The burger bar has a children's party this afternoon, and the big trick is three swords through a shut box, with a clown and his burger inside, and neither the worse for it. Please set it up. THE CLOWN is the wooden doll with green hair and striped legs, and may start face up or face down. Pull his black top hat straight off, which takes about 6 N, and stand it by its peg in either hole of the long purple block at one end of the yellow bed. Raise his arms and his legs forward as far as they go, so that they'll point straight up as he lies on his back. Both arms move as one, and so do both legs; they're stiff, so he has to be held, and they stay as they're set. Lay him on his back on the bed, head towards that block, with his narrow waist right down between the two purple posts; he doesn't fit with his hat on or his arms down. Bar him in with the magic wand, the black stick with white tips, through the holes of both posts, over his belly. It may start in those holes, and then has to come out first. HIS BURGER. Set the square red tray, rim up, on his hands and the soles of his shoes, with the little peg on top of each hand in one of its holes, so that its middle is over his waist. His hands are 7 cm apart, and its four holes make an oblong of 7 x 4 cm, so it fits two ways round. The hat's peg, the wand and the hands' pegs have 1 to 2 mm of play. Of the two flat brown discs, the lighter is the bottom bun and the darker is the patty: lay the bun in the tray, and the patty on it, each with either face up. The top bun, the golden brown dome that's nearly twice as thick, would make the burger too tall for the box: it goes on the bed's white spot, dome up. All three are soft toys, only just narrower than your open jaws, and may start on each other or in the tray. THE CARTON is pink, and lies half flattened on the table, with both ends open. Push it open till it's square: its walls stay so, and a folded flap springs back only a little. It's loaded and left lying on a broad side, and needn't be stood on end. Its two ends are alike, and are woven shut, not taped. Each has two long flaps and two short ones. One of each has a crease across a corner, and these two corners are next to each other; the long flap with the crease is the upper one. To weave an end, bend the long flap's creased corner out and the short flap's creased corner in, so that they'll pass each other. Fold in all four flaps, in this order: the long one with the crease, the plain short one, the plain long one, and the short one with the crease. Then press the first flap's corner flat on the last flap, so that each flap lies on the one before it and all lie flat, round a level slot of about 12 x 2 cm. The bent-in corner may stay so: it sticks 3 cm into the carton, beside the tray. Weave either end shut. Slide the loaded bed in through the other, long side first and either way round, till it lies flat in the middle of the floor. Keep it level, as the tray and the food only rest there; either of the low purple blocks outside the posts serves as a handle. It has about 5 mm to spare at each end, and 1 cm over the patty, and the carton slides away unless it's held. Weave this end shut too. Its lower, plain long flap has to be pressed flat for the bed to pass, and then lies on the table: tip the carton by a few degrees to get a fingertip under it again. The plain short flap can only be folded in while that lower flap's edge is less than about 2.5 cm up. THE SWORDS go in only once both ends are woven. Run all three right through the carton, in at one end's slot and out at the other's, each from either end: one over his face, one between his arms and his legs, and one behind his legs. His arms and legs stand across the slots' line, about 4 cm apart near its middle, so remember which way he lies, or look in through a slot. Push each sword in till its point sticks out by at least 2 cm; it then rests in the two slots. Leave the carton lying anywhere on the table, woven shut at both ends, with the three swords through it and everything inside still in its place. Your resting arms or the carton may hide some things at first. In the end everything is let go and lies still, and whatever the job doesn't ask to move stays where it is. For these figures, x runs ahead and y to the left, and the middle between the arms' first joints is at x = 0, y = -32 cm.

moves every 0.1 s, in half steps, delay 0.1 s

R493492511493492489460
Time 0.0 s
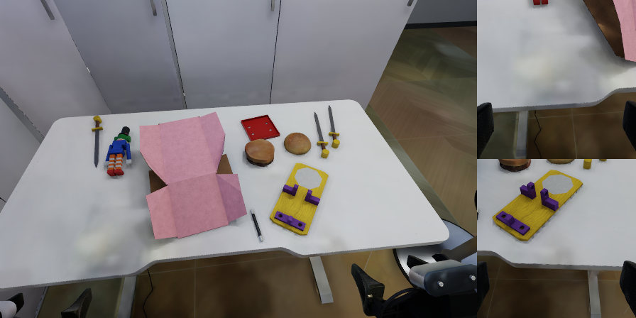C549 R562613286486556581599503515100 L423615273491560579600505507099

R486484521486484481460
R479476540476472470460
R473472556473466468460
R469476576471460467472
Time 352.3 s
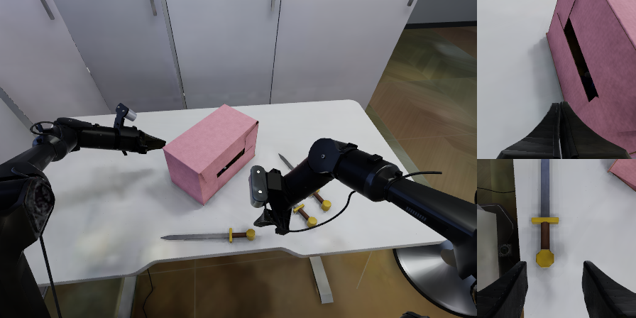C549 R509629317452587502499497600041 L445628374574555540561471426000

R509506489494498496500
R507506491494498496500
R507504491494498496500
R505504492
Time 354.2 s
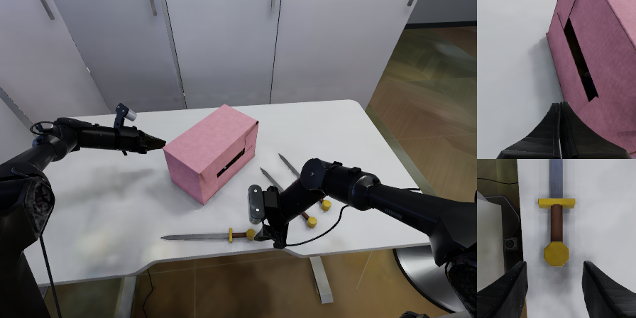C549 R509643314454589498497501600041 L445628374574555540561471426000

R488524501
R488522501
R488524499
R490524499
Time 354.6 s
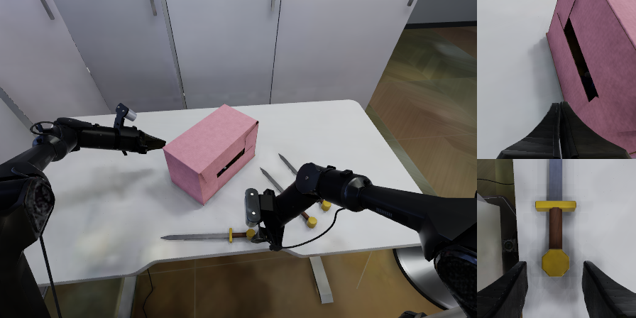C549 R508646314454589498497501600041 L445628374574555540561471426000

R490524499
R490522499
R490520497
R494514498
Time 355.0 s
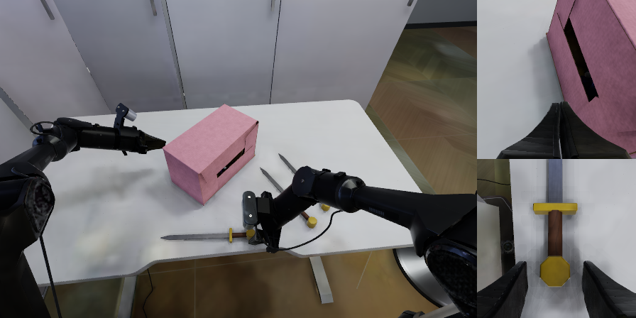C549 R506649314454589498497501600041 L445628374574555540561471426000

R496512498
R498508498
R498508498
R498508498
R498508498
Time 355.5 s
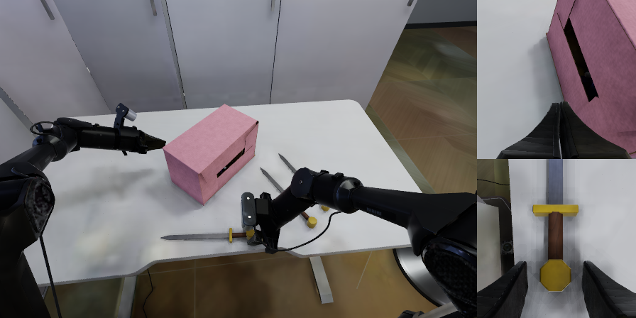C549 R506650314454589498497501600041 L445628374574555540561471426000

R498506500
hold
hold
R500500500500500500460
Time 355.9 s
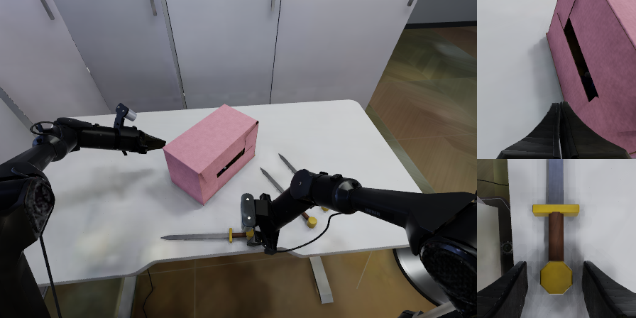C549 R506651314454589498498501600041 L445628374574555540561471426000

R500500498500500500460
R500500498500500500473
R500500500500500500479
R500500500500500500479
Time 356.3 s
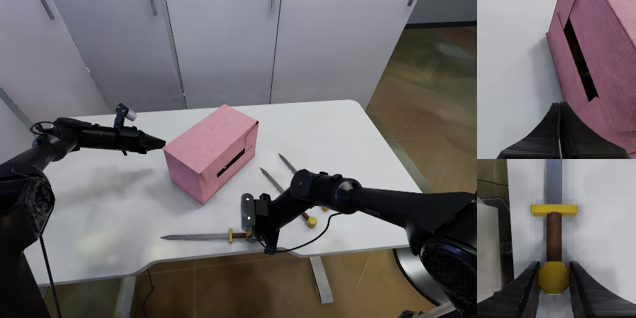C549 R506650314454589499498501600022 L445628374574555540561471426000

R500500498500500500479
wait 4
R502476500
R502452500
R514424499502506502490
R524406496502508502490
R555398485502520502490
R584396475502530502490
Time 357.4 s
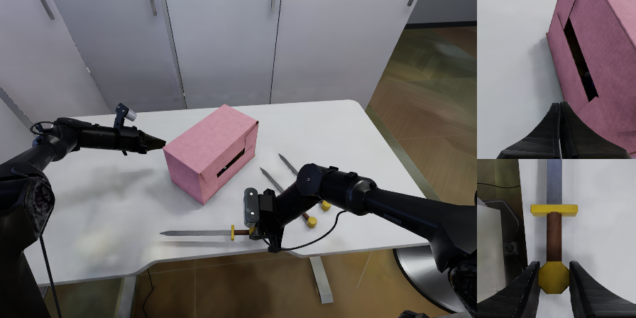C549 R508641312453588500501500600022 L445628374574555540561471426000

R606408459502538500490
R613424441500542498490
R598460460498550500490
R580490483498558500490
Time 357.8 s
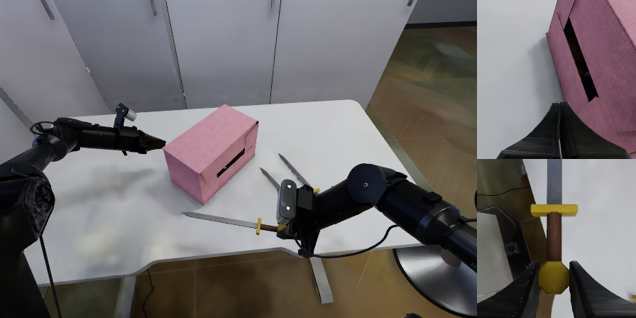C549 R523627306453588511522499598022 L445628374574555540561471426000

R548526524500562502490
R527546559504562504490
R516544570508554505490
R513538563508544503490
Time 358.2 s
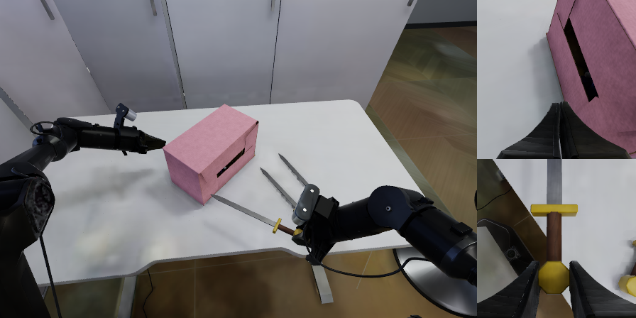C549 R531633309459588525554501584022 L445628374574555540561471426000

R506520543506528502490
R502506526504514502490
R501496516504506502490
R501494510
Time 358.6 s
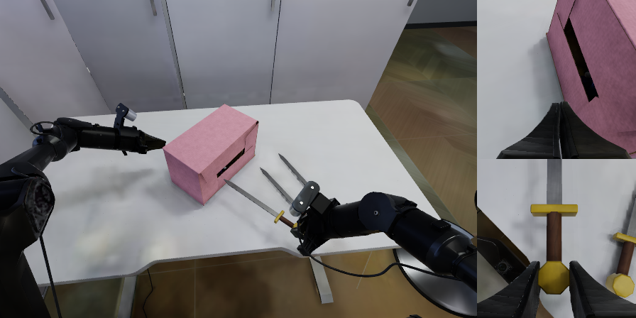C549 R532637313462587530563501578022 L445628374574555540561471426000

R501494510
R501492512
R499492510
R499494508
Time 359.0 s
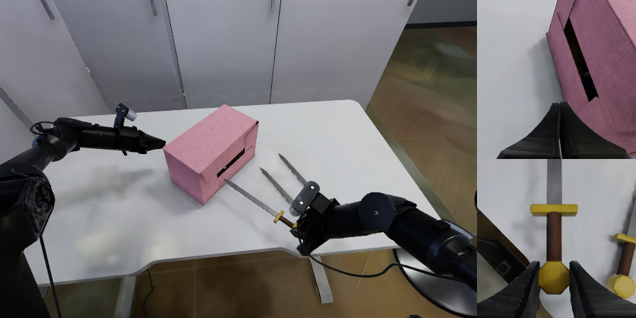C549 R532637313461587530563501578022 L445628374574555540561471426000

R499494508
R499494506
R499494506
R500496504
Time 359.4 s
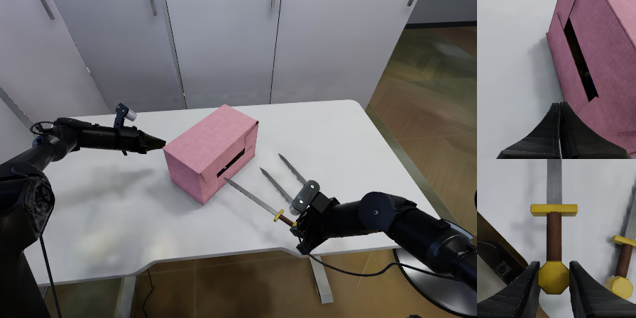C549 R532636313461587531563500577022 L445628374574555540561471426000

hold
hold
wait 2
R504498502
R507494507500498500490
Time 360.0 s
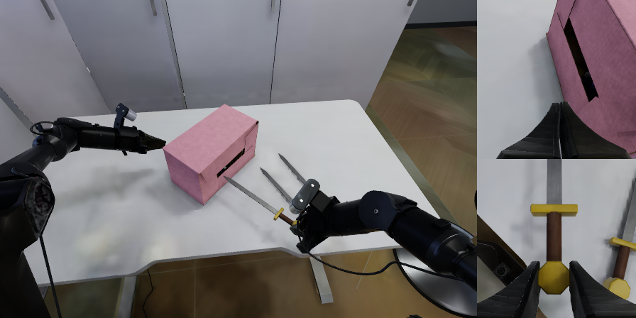C549 R532636314461586532564500577022 L445628374574555540561471426000

R505496506
hold
R490502501
R481502506
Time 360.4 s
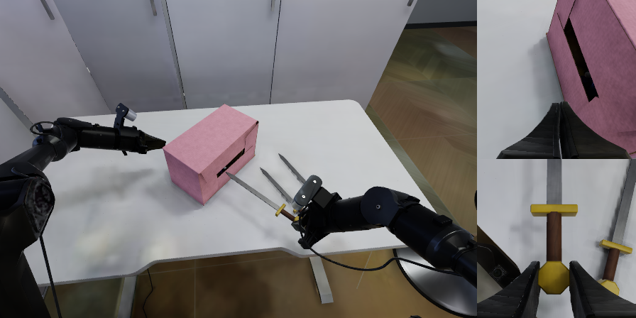C549 R533635316461586533564499577022 L445628374574555540561471426000

R473500512
R468500517
R462500527
R457500534
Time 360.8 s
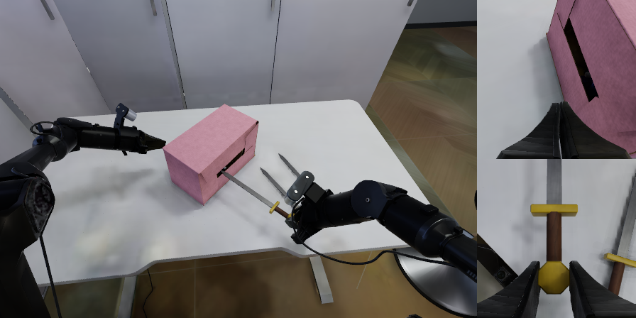C549 R528635319460586531563501577022 L445628374574555540561471426000

R453498536
R453498538
R453498538
R453498538
